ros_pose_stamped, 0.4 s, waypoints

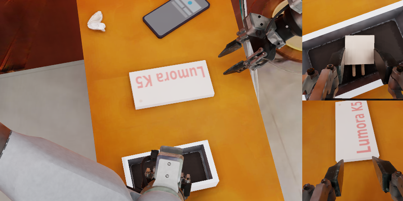R 548 -189 71, -2 70 -72, 100 2 -1, 45. L 331 -18 37, 49 -17 -85, -32 -95 0, 40. Camera 105 58 925, 40 -7 -91, -16 -99 0
right_pose: {position: {x: 0.5480, y: -0.1886, z: 0.0707}, orientation: {x: -0.648, y: -0.662, z: -0.261, w: 0.271}}
right_gripper: {position: 0.0451}
left_pose: {position: {x: 0.3314, y: -0.0179, z: 0.0373}, orientation: {x: 0.950, y: -0.158, z: 0.266, w: 0.043}}
left_gripper: {position: 0.0401}

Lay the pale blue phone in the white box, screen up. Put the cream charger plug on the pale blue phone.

right_pose: {position: {x: 0.5479, y: -0.1886, z: 0.0707}, orientation: {x: -0.648, y: -0.662, z: -0.261, w: 0.271}}
right_gripper: {position: 0.0444}
left_pose: {position: {x: 0.3303, y: -0.0187, z: 0.0368}, orientation: {x: 0.950, y: -0.158, z: 0.265, w: 0.043}}
left_gripper: {position: 0.0553}
